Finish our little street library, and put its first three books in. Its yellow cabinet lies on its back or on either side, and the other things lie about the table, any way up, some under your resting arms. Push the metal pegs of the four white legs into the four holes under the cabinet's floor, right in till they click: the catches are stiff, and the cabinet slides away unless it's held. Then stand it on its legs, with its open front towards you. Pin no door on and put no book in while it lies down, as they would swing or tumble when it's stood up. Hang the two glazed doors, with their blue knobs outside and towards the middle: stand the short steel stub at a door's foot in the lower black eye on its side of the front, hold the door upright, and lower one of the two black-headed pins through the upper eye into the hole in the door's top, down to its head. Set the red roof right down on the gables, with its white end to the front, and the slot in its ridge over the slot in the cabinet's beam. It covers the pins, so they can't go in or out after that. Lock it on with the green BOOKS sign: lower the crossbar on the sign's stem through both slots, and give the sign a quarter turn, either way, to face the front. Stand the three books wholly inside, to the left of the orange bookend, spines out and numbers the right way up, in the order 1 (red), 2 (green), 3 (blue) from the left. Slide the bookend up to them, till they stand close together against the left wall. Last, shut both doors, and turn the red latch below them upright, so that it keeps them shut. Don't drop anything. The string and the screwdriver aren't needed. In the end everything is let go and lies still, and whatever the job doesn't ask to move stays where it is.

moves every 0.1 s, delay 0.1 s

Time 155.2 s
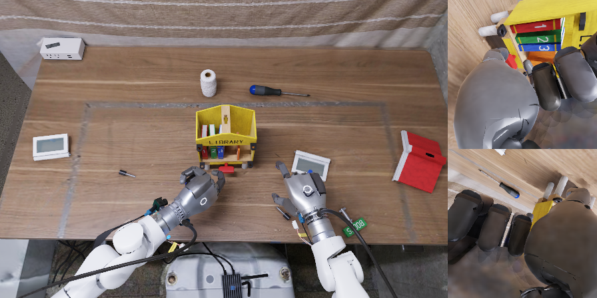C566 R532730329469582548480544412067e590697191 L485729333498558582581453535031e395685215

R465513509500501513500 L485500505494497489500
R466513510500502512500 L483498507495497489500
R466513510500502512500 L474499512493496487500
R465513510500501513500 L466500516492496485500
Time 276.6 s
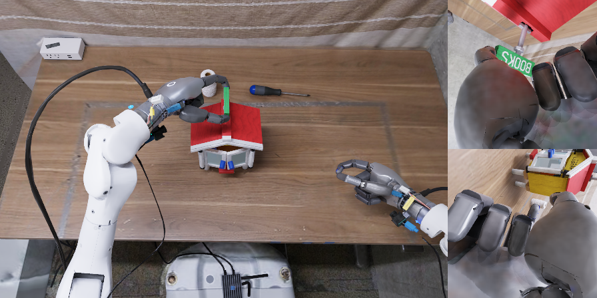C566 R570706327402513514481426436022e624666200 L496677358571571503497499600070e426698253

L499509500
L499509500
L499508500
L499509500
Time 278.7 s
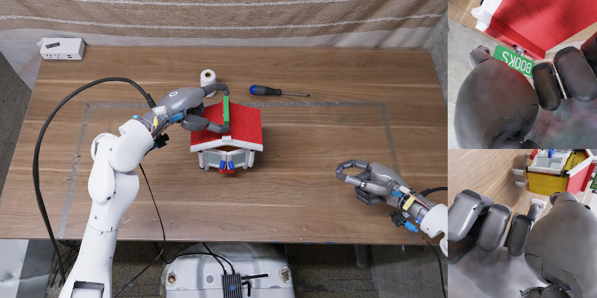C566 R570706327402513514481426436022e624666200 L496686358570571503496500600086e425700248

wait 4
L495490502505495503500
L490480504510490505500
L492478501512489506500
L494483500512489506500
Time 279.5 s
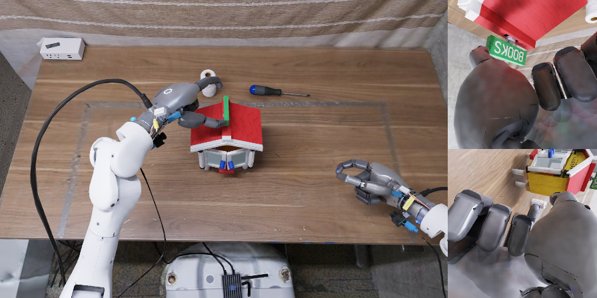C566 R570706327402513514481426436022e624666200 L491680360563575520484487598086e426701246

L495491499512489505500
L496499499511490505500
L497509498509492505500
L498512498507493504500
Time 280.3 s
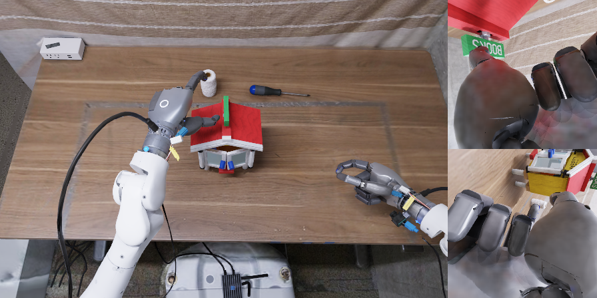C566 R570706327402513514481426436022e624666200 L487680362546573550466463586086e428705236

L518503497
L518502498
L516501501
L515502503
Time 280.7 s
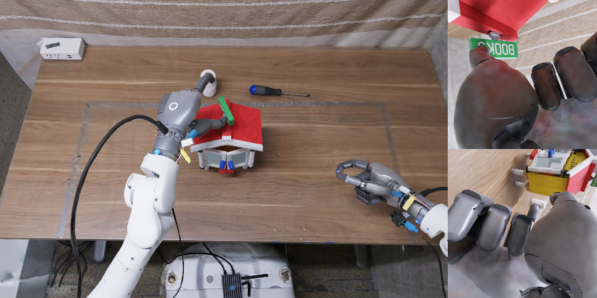C566 R570706327402513514481426436022e624666200 L492680361546573550466463587086e430705237

L511501503
L508501503
L507501504
L507501505
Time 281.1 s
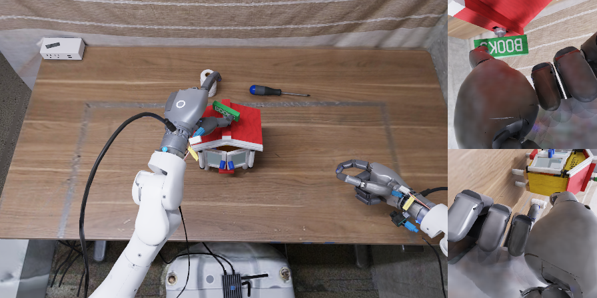C566 R570706327402513514481426436022e624666200 L495680363547573549466463587086e432705239

L507501504
L505500504
L505500504
L503500503
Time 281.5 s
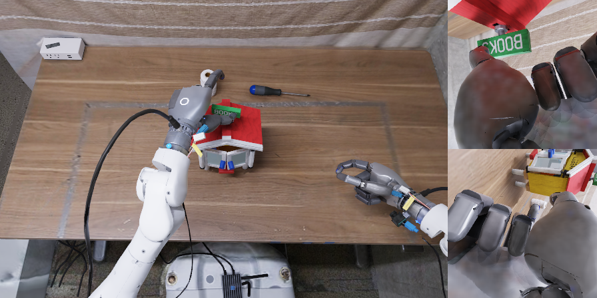C566 R570706327402513514481426436022e624666200 L497680365547573549466463587086e434705241

L503501501
hold
hold
hold
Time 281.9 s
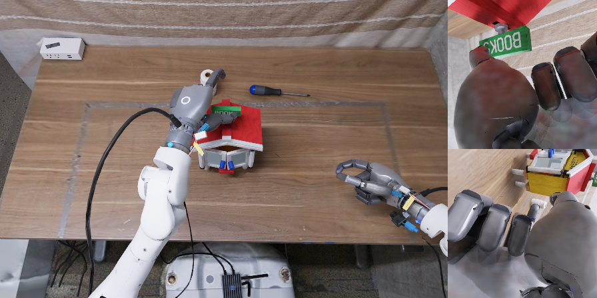C566 R570706327402513514481426436022e624666200 L498681365547573549467463587086e433705240

hold
L500493491501500501500
L499485483502501502500
L498491471505503504500
L496503465508503506500
L495517463507503507500
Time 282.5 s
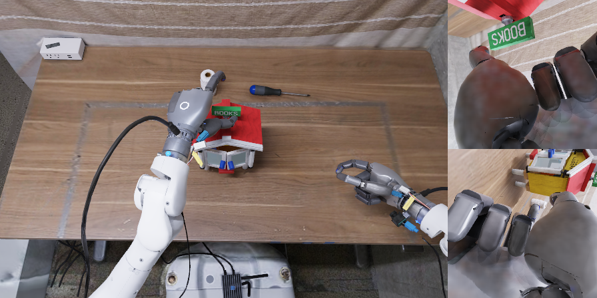C566 R570706327402513514481426436022e624666200 L497676356544572554470455584086e429705234

L496523463507504508500
L495524464507504508500
L494525464507503508500
L494525465507502508500
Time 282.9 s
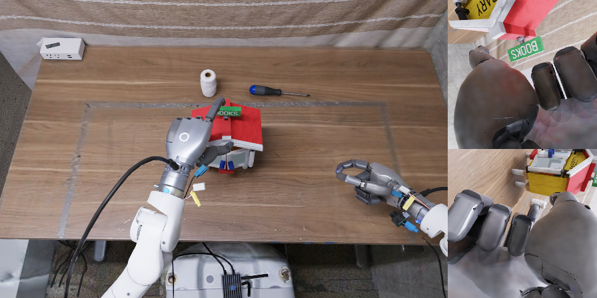C566 R570706327402513514481426436022e624666200 L495683343539569561479442579086e420703217

L495526464506502508500
L497519476503502505500
L497519477502502505500
L495518473505501508500
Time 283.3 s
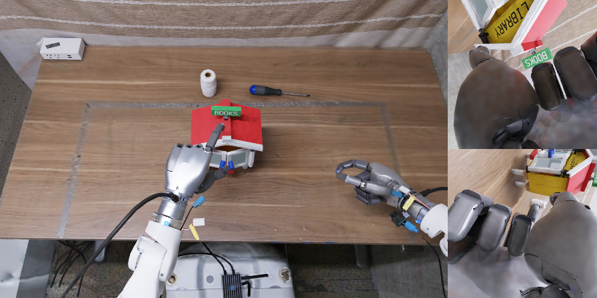C566 R570706327402513514481426436022e624666200 L494689333534567566486434574086e414699204

L495524466504501510500e487483465
L496527465502502510500
L495527466501501511500
L494525469501500511500
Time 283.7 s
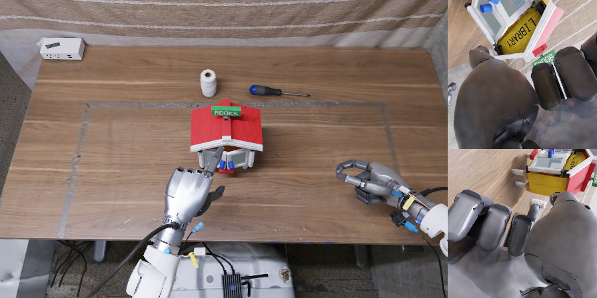C566 R570706327402513514481426436022e624666200 L491697321524567570497428570086e409693193

L496525468499500511500
L496527467498500513500
L496525470498500512500
L496526470497501512500
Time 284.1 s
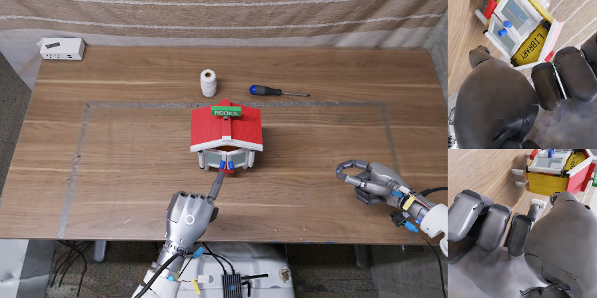C566 R570706327402513514481426436022e624666200 L490706309512570571509428569086e406687185

L495527470497501514500
L496524475498500512500e499488483
L495525485498502513500e497492492
L493530492497504515500
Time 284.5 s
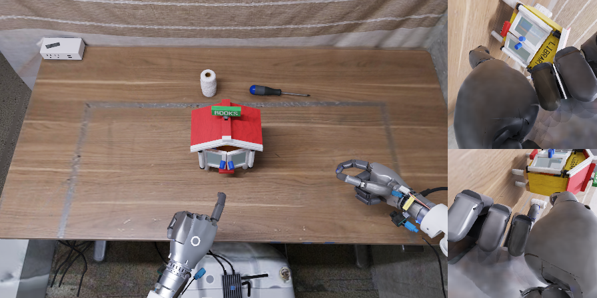C566 R570706327402513514481426436022e624666200 L488714301499572569523433571086e404683182

L491529508498506517500
L491526522498507516500
L492514523500505511500
L493510526501505510500
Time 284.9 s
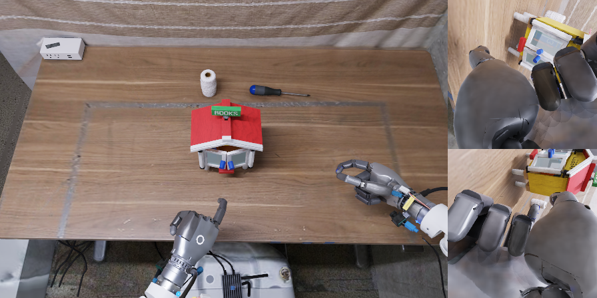C566 R570706327402513514481426436022e624666200 L485724305490574567541442570086e401683188

L494516528499507511500
L492515530500507512500
L492512533501507512500
L493514532500507511500
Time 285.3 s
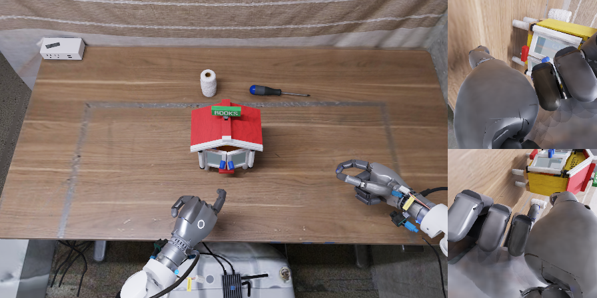C566 R570706327402513514481426436022e624666200 L484731315487574566556451567086e398684199

L492512530500506510500
L494506520501504507500
L496505516501504505500
L498508513500504505500
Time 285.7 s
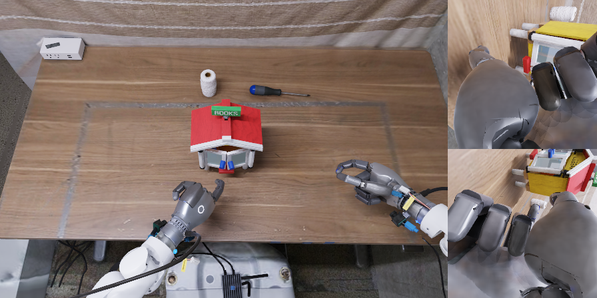C566 R570706327402513514481426436022e624666200 L481735323484572567565457562086e396686208

L497508513500503505500
L498506511500502504500
L498505508500502504500
L499504506499502503500
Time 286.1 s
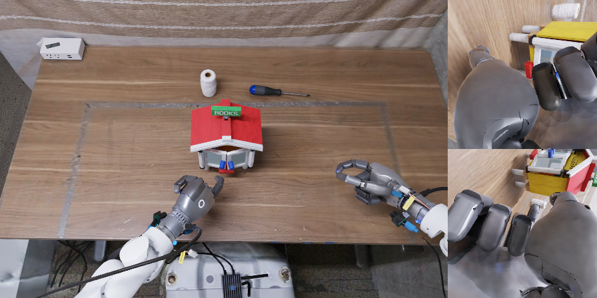C566 R570706327402513514481426436022e624666200 L480737328482571568569461560086e396686212

L499504506
L497504507500502502500
L498505506500502503500
L498504505500501503500
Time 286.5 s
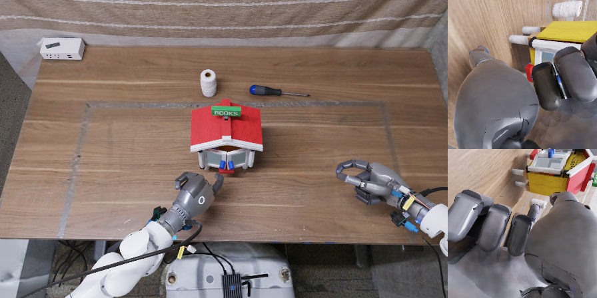C566 R570706327402513514481426436022e624666200 L480739330481571568572463559086e396686215

L499503503
hold
hold
hold
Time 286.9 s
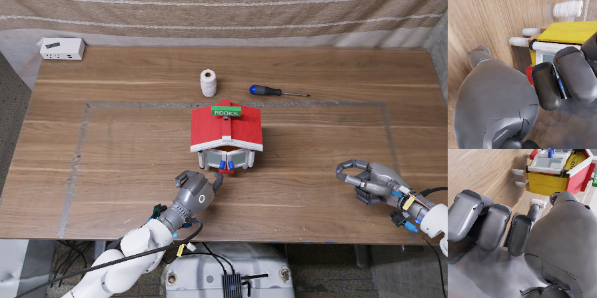C566 R570706327402513514481426436022e624666200 L480739331481571568573464558086e397687216

hold
L501501506
L503501513
L503499516
L503499515
L501499511
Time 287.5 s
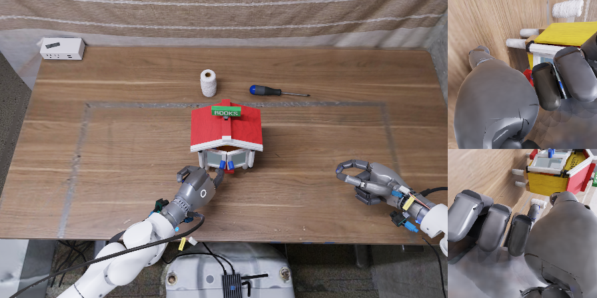C566 R570706327402513514481426436022e624666200 L480740336480571568573464559086e398689219

L501500507
L501500503
hold
L503499492
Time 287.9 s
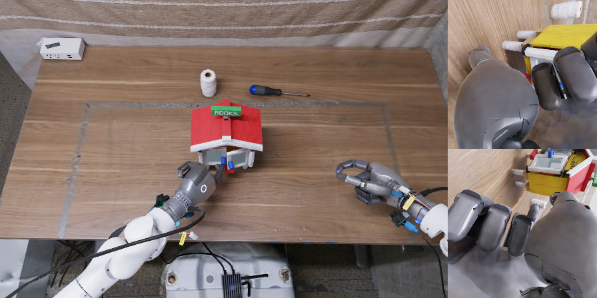C566 R570706327402513514481426436022e624666200 L480740338480571568573464559086e399689220

L506498484
L510498482
L512500484
L517500491
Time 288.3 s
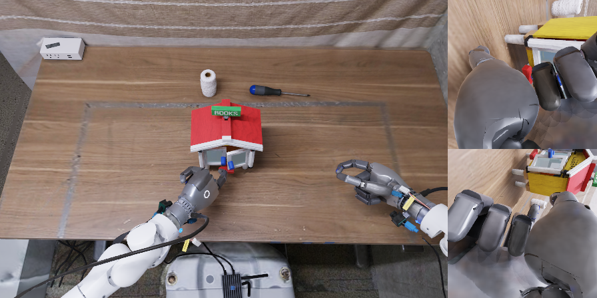C566 R570706327402513514481426436023e624666200 L483739333480571568573464559086e400690219

L521500495
L522500501
L520501506
L511501512
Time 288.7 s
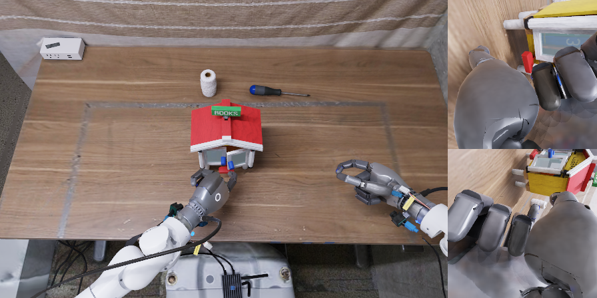C566 R570706327402513514481426436023e624666200 L491739333480571568573464559086e404693220

L504501513
L499500511
L500500508
L500500507
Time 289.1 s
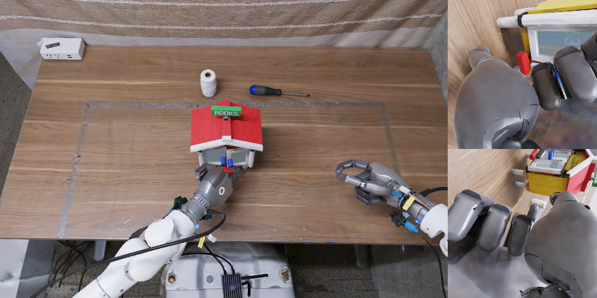C566 R570706327402513514481426436023e624666200 L492740337480571568573464559086e406695223

L500499505
L500499502
L499500498
L497500495
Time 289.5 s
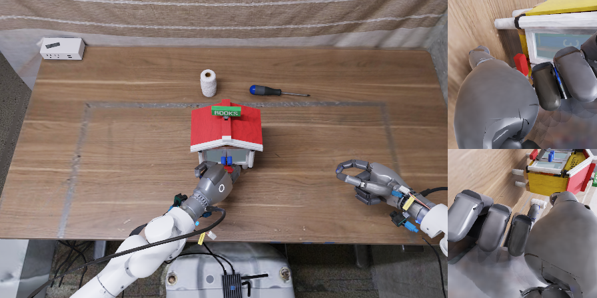C566 R570706327402513514481426436023e624666200 L492740338480571568573464559086e406695224

L497500494
L496499494
L496499495
L497499497
